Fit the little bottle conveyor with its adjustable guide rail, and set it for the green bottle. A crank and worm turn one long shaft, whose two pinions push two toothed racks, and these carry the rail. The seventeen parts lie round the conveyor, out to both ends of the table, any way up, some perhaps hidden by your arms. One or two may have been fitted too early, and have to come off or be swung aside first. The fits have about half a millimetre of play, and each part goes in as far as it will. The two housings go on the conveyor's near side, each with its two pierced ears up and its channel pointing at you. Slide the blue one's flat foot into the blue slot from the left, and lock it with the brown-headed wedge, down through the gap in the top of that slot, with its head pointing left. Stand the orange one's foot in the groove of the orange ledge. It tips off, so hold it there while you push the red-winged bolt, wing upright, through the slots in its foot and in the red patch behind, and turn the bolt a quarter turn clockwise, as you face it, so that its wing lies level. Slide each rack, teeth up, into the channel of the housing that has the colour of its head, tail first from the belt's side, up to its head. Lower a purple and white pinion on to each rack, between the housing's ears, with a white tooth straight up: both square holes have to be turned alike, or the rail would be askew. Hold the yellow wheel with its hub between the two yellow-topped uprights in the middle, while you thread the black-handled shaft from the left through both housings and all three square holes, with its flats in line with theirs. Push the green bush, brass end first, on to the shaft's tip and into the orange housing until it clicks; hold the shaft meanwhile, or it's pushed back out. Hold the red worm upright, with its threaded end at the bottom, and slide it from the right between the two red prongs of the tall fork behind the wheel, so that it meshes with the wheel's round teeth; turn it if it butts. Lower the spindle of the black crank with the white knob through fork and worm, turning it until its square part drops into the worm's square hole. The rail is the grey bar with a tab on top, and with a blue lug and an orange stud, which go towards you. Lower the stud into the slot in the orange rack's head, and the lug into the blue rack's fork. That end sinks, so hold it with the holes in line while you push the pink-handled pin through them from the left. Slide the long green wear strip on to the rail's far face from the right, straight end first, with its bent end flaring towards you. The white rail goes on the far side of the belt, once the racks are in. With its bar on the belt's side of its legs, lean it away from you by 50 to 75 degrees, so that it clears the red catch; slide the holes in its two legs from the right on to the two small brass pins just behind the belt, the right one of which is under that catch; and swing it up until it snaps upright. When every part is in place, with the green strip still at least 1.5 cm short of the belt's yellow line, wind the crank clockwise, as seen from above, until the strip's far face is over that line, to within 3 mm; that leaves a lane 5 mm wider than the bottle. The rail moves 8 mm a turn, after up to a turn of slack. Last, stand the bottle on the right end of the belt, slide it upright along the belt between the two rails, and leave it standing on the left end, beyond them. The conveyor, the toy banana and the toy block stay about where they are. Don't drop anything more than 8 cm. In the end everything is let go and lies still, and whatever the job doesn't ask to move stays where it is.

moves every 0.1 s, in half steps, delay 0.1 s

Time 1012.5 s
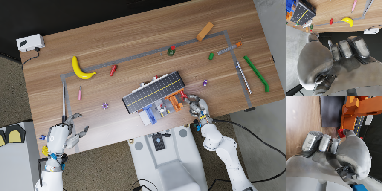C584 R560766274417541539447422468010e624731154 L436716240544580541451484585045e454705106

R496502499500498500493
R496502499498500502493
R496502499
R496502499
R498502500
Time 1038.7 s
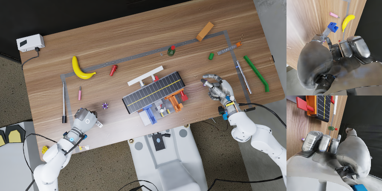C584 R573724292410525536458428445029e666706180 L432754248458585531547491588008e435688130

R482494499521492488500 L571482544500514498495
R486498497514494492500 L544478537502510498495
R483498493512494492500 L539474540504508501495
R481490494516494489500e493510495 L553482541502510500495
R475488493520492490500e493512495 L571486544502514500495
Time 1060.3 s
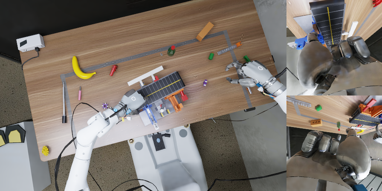C584 R601723298452587508514516402030e678673185 L498750261500600500546500589052e440699160

R516540544503496474500e487500544 L497500504
R515534548504496476505 L497500504
R516536554507494473505 L497498504
R518536544505494474500
R516540542503494474500e484508544
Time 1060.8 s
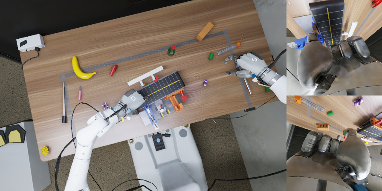C584 R605733309473596509522515404033e675669197 L498750262500600500546500589052e440699160

R519544548505496472500
R514528556506496477500
R516526566509494473500e480556543
R519530573510494469500e469582543
R506522566508496477500
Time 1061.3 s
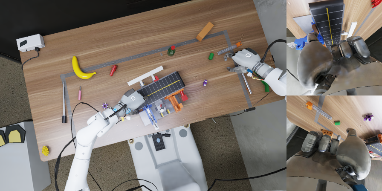C584 R612747318496599510529510405033e671674206 L498750262500600500546500589052e440699160

R494514562508496481500
R509524561507494475500
R507530548504494478500e462542540
R504526552506496479500e460536539
R508534554506496477500
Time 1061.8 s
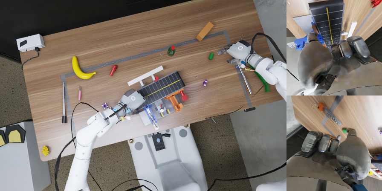C584 R616756332520597515535507407033e661688217 L498750262500600500546500589052e440699160

R506534546504496478500
R506532544504494478500
R508530544504494478500
R505530540503496482500
R500520531502498488500
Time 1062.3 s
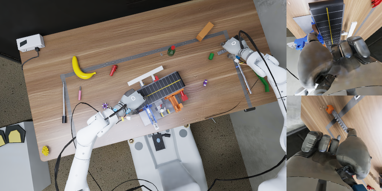C584 R620766342538590519540502408033e653692225 L498750262500600500546500589052e440699160

R502518521501498492500
R503518515
R504520511501498496500
R502516509
R501514506
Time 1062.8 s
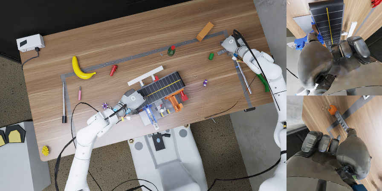C584 R622770345543588520541501409033e648693229 L498750262500600500546500589052e440699160

R503512507
R503514507500498498500
R501514506
R499510504500498498500
R498504502
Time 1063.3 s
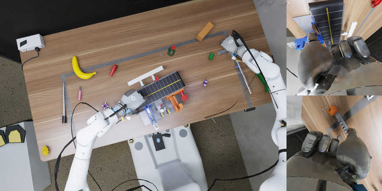C584 R623773347543588521541501409033e646693230 L498750262500600500546500589052e440699160

R496502501
R496502501
hold
hold
R496500499
R496500499
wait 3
R502514502
R506524503502500498500
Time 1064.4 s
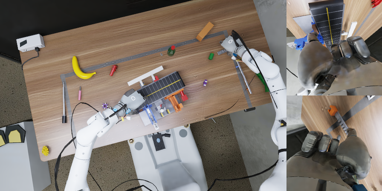C584 R623774347543588521542501409033e646693231 L498750262500600500546500589052e440699160

R508528501
R508522501
R506518501502502500500
R506512503
R506514501
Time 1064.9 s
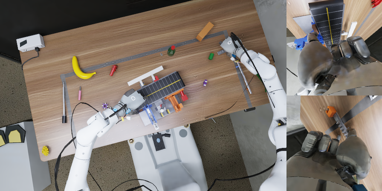C584 R624778348544587522541503409033e644694231 L498750262500600500546500589052e440699160

R507516503
R509514504
R506508503
R502504502500500500465
R500500502500500500465
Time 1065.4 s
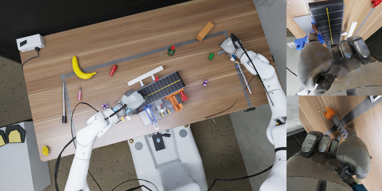C584 R626781349544587523541503409024e643695232 L498750262500600500546500589052e440699160

R500500500500500500487
R500500500500500500487
R502500500500500500487
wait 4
R502500500500500500525
R500500500500500500525
R500500500500500500519
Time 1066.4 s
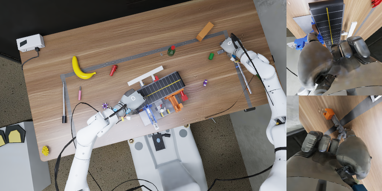C584 R625781349544587523541503409032e643695232 L498750262500600500546500589052e440699160

hold
hold
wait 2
R493488495
R485474491
R481464492
